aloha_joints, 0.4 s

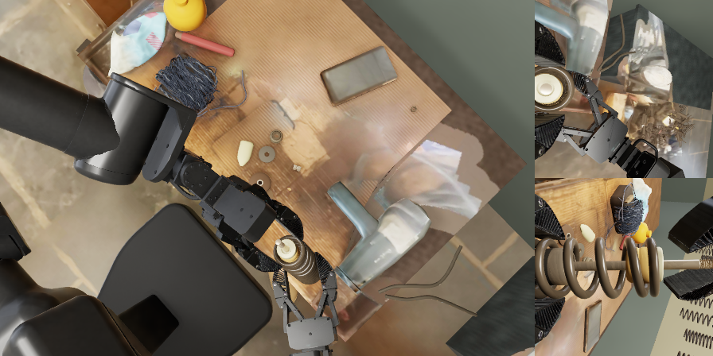R joints 40 -53 -19 -147 -34 15 25, 346 -119 137, 55 79 -28, 83 -51 20, 59. L joints 23 149 41 -130 120 9 -16, 340 -76 260, 9 -75 -66, -99 -16 5, 49. Camera 347 -32 1061, 6 7 -100, 73 -68 0
[0.403, 2.599, 0.720, -2.262, 2.103, 0.160, -0.277, 0.47, 0.704, -0.931, -0.340, -2.569, -0.590, 0.265, 0.437, 0.56]

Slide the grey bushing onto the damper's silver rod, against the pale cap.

[0.394, 2.569, 0.690, -2.271, 2.069, 0.172, -0.293, 0.48, 0.704, -0.931, -0.340, -2.569, -0.590, 0.265, 0.437, 0.17]
